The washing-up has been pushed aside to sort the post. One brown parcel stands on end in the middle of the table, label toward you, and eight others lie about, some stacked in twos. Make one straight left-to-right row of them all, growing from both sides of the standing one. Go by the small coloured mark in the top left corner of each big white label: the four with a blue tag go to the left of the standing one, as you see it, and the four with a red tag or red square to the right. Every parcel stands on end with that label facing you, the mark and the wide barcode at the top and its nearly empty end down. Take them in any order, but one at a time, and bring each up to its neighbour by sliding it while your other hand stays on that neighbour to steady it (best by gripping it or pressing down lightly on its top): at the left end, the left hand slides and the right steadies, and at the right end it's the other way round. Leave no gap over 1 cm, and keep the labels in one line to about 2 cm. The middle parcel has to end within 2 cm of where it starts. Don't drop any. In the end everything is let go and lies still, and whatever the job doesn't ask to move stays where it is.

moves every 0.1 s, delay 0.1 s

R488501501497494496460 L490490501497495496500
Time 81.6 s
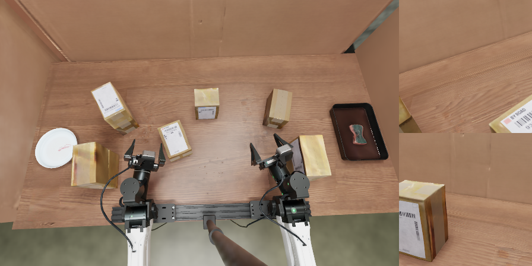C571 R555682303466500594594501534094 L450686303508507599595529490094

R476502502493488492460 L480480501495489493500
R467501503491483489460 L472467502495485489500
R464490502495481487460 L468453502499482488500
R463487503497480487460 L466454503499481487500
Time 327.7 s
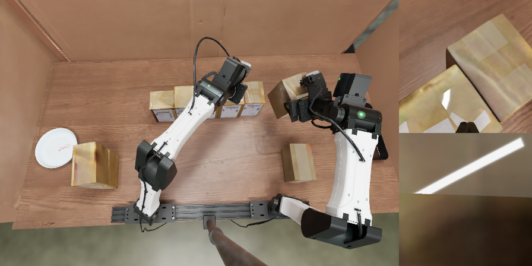C571 R582661331485577562595495529079 L539675352547572550579491439000

R534515530499513499490 L534514500506506507500
R530521529498512500490 L525514499504504507500
R526524530497512500490 L516513500503502505500
R522527528496511500490 L510509500502501504500
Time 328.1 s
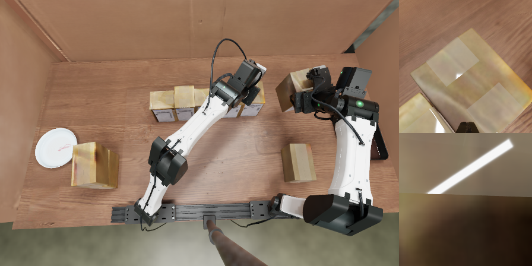C571 R590667340491578563598496519079 L548678352547572551575497434000

R516534527494510500490 L506506500502501503500
R509537526494509500490 L505505499502501503500
R504538523493509500490 L505505497501500503500
R497543520492507501490 L505505497
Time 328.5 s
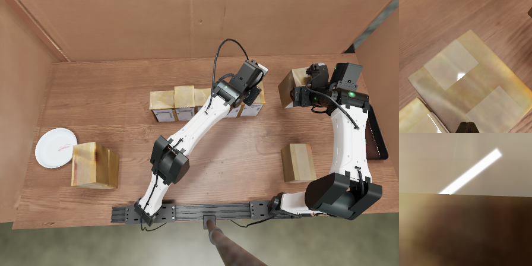C571 R594677348496580559599497510079 L548678353547572551575498434000

R493547518492507501490 L505505497
R492548515491506500490 L504506497
R491548511492505500490 L503506497
R493543508493505499490 L501504498
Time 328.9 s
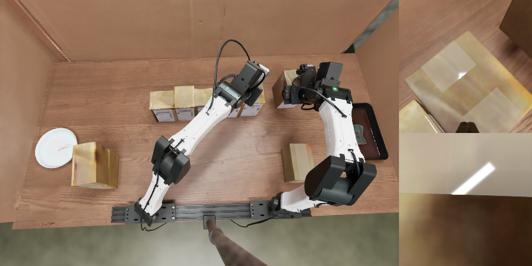C571 R591689353497584554600499506079 L549679353546572551575499434000

R494538505494504499490
R496532504495503499490
R498528503496502499490
R499526502496502499490
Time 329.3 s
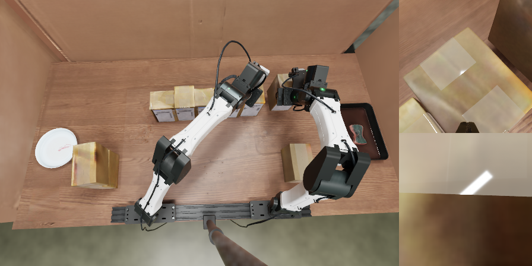C571 R589696354498585552600500504079 L549679353545573552575500434000

R499525501497501499490
R499524501497501499490
R499523500497501499490
R499520501497500499490
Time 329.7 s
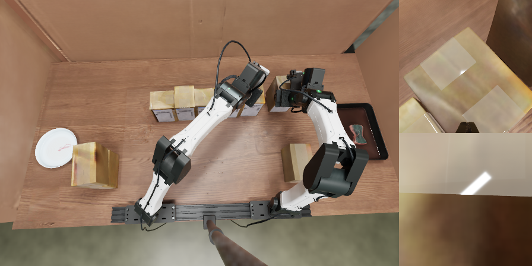C571 R588700354498585552600500503079 L549679353545573552575500434000

R499520500497500499490
R499520501497500498490
R499520500497500498490
R499518500497500499490
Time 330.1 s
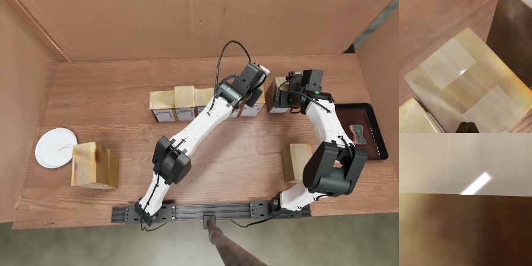C571 R588702354499586552600500503079 L549679353545573552575500434000

R500515500497500499490
R500513501497500499490
R500513501
R501512501
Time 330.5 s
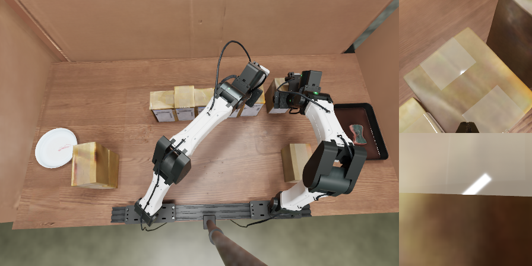C571 R588704354498586551600500503079 L549679353545573552575500434000

R500509501
R500504501
hold
hold
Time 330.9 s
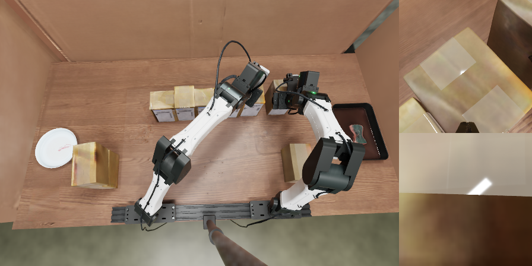C571 R588706354499587549600499503079 L549679352545573552575500434000

hold
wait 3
R500505501 L506506505
R500509501 L511512510
R499510499 L515517514
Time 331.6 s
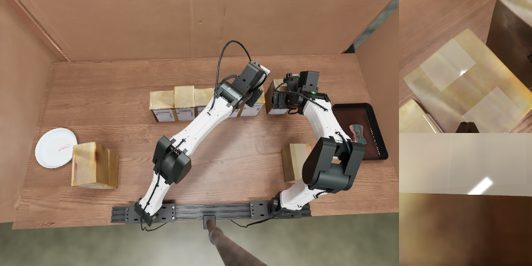C571 R589706356500586551600499502079 L551680354545572552575500434000

R499508496 L515519513
R499504497499500500516 L512515511
R499502498500500500516 L510511510
R500488493501500500510 L506510507
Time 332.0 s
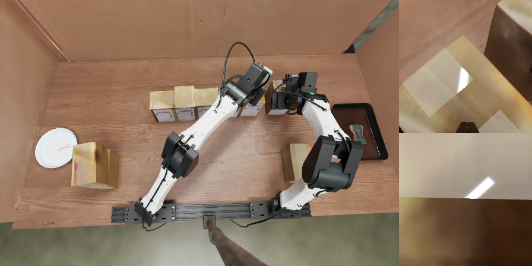C571 R588708356500586551600499503093 L555687357545573551575500434000

R501475488501501500500 L503512504
R502463487503501499500 L502509502
R504452491506501499500 L498512499
R505452490506500499500 L498507499
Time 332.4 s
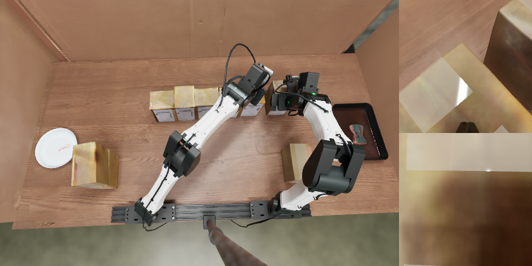C571 R588703351499588548600499503093 L556689358546572552575500434000

R505456489505500499500 L498506499
R504457489505500499500 L499505499
R505457489505500499500 L499504500
R514462489507496503500 L499502500
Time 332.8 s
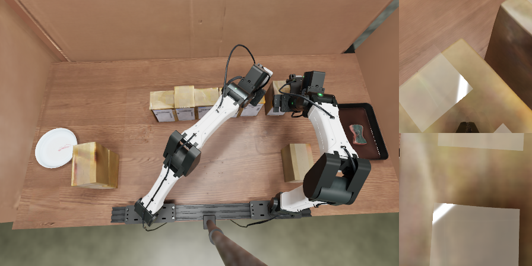C571 R587696346499588547600499503093 L556690358545573551575500434000

R522467489508492507500
R529482491509487511460
R527492495511482514460
R525501499513479515460 L499502500
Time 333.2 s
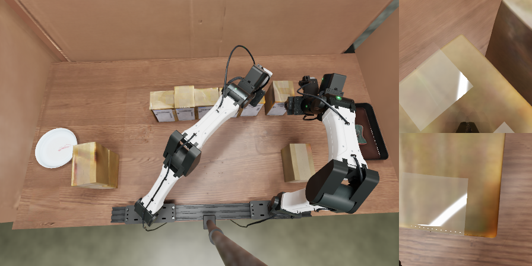C571 R597692341489586551599508508054 L556691358545573551575500434000

R524510501513478516460 L499505500
R522513504514479516460 L498507499
R522510507516480515477 L498503499
R518510512518481515500 L496505497
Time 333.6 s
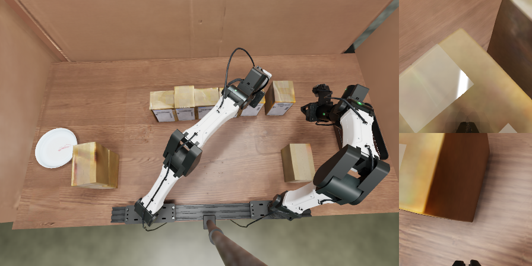C571 R607701340467579552594523524000 L556694359546572552575500434000

R516512517519482514500 L495508496
R509514522519484514500 L495507496
R506513526519485513500 L495507496
R501510530518487513500 L495507496
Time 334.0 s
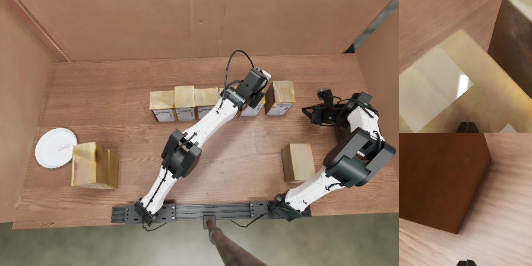C571 R610712346448566554585533542000 L556694359547571553575500434000

R501509532518488512500 L495507496498500502500
R497505534518490512500 L495507496498500502500
R493502537518490511500 L495507496498500502500
R482499528515492511500 L496507497498500502500
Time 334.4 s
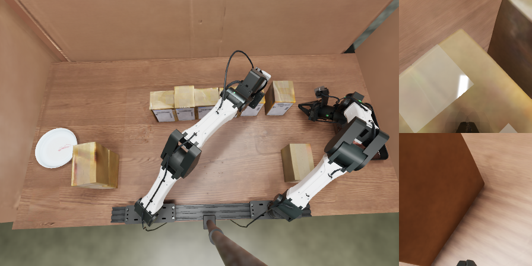C571 R612719356437553556577535554000 L556694358547571553575500434000

R471498519512493510500 L497507497
R468489511509496507500 L497506498
R467484503506498505500 L498506499
R470481498502500505500 L499505499
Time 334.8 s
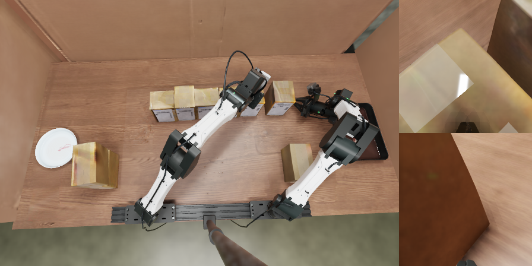C571 R602723361431546556572532562000 L555694358547571553575500434000

R474473499502501503500 L499505499
R477473500502501503500 L499505499
R476479498501501503500 L499505500
R477484498500501504500 L499505500
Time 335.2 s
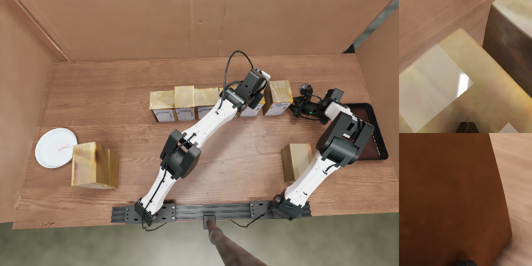C571 R595720361431544557572530563000 L555694358547571553575500434000

R479486497499501504500 L499505499
R486485498499501503500 L499505500
R491484498 L499505500
R494484499 L499505500
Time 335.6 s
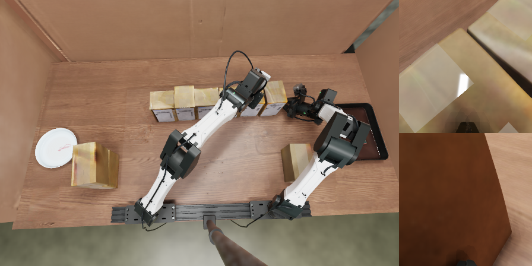C571 R589720361431544557572533562000 L555694358547571553575500434000

R494484500 L499505500
R494484500 L499505500
R494487499 L499505500
R494490498501499502500 L499505500
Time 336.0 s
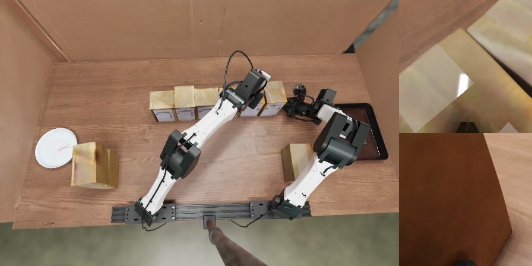C571 R589720361431545557572533561000 L555694358547571553575500434000

R494493498 L499505500
R494495497500499503500 L499505500
R494497497499499503500 L499505500
R494497497499499503500 L499505500
R494497497 L499505500
R494497497 L499505500
R494497497 L499505500
R495497497 L499505500
R495496498 L499505500
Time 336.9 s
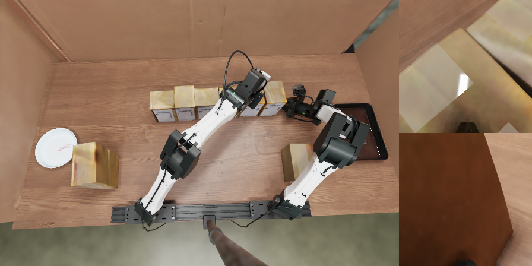C571 R589721360431545557572534560000 L555694358547571553575500434000

R496496499 L499505500
R497496500 L499505500
R498496500 L499505500
R499496500 L499505500
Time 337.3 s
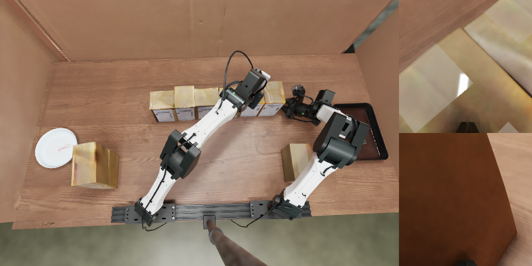C571 R588721360430544556571536560000 L555694358546571553575500434000

R499496500 L499505500
R499496501 L499505500
R500496501 L499505500
R500497501 L499505500
R500497501 L499505500
R500497501 L500505500
R500497501 L500505500
R500497501 L500505500
R500497501 L500505500
R500497501 L500505500
R500498501 L500505500
R500498501 L499505500
R500498501 L500505500
R500498501 L500505500
R500498501 L500505500
R507498500501502499500 L500505500
R514498499501503499500 L500505500
R519499498501504500500 L501490501501500499500
R523500497500505500500 L501475502504500497500
R524500497500506499500 L502464503506500495500
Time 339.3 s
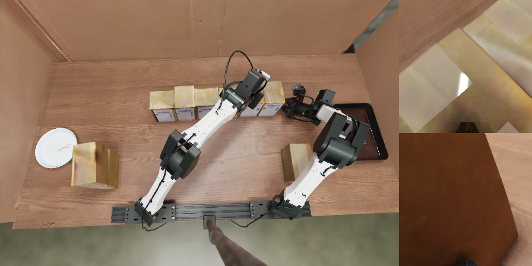C571 R588719359429542557571537561000 L555694357546572553575500434000

R533495493497507495500 L503453504507500493500
R542490489494509492500 L503442504509500491500
R548487484491511486540 L504438504510500491500
R550486481490511480540 L504436505511500490500
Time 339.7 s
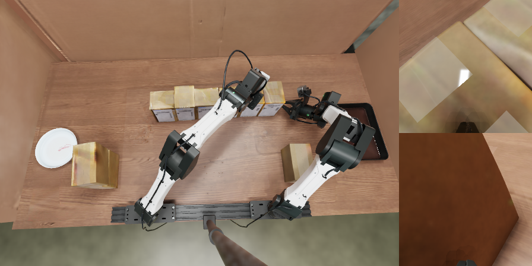C571 R593715355431545557573543553017 L554693356545573552575500434000

R544489476487511477540 L505437506511500490500
R539493472484511476540 L506440507511500490500
R533497468481510476540 L506444507511500490500
R529500463478511477526 L506447507510500490500
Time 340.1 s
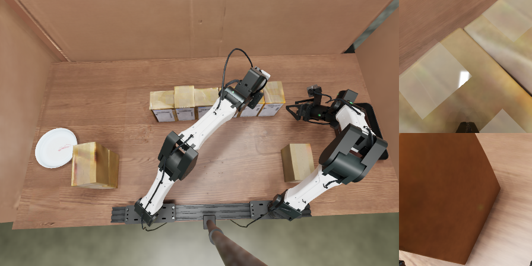C571 R599706347444563554583537543084 L554690356546572552575500434000

R524503461476510478510 L506447506510500491500
R519503460474510478500 L506448506510500491500
R514503460474509478500 L505453506509500492500
R511500461475508477500 L503467504506500494500
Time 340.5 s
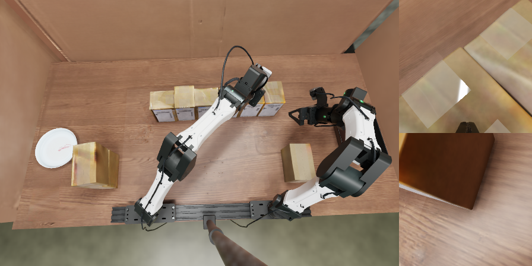C571 R600701335459581541590531530093 L555680357550566557575500434000

R510497462476508476500 L502487502503500497500
R512496461477509474500 L501503501
R514495461478509473500 L501510500
R515495460478510473500 L500511500
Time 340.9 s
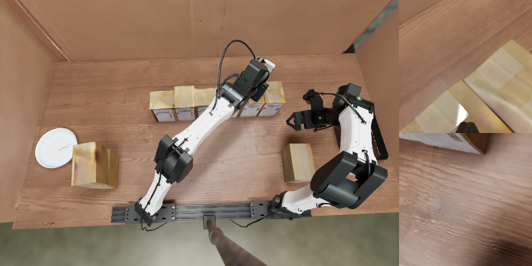C571 R595695323475594524596520522093 L555674358552561559575500434000

R516496459477511474500 L500510500
R516497460477511475500 L500510500
R516496461478511475500 L500510500
R515493463479511474500 L500510500
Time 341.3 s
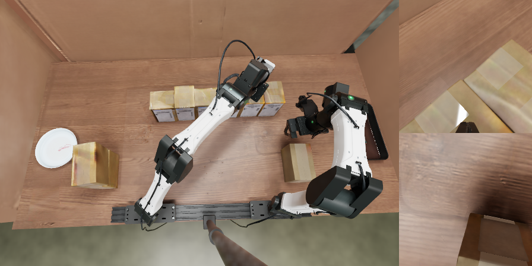C571 R591692310492600503599508513093 L555674358552561559575500434000

R517492465480510473500 L500510500
R519492470483509474500 L500510500
R522494480488508477500 L500509500
R524500485491506480500 L501507500
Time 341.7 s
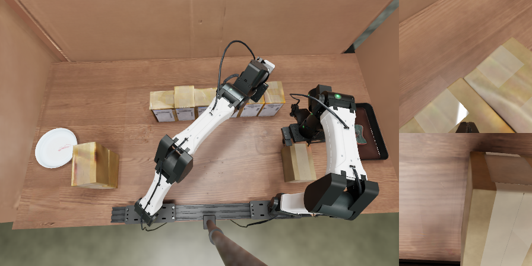C571 R589690299507598483600494507093 L555675358552562559575500434000

R525505486493505482500 L501506500
R524509484492503484500 L501505500
R522509486492502486500 L500505500
R521509490494501489500 L500505500
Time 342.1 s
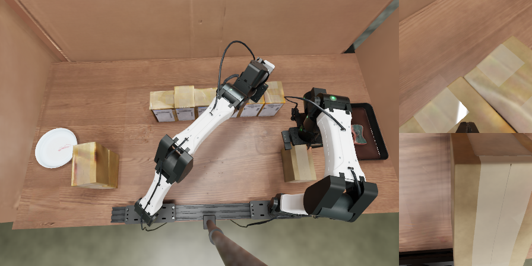C571 R591691295514597479599486503093 L555676358552562559575500434000

R521510493495500490500 L500504500
R521511494496500491500 L501502500
R521511494496500491500
R521510494496500492500
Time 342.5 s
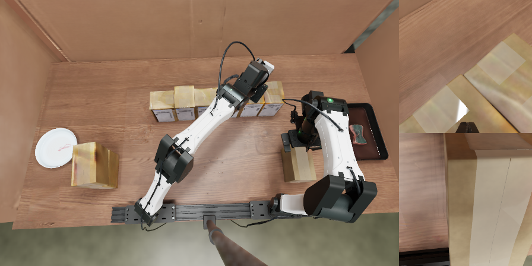C571 R591693294516596478599485503093 L555677358551563559575500434000

R520508494496499492500
R520506495496500492500 L500498500
R520504495496500492500 L500498500
R520503496496500492500 L500498500
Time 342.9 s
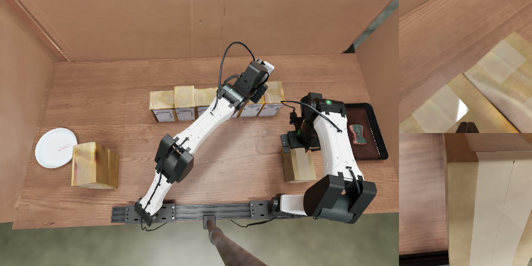C571 R591694294516596478599484503093 L555677358551563558575500434000

R520503495496500492500 L500498500
R520503496496500492500
R517503496496499493500 L500498500
R512503497496499495500 L500498500
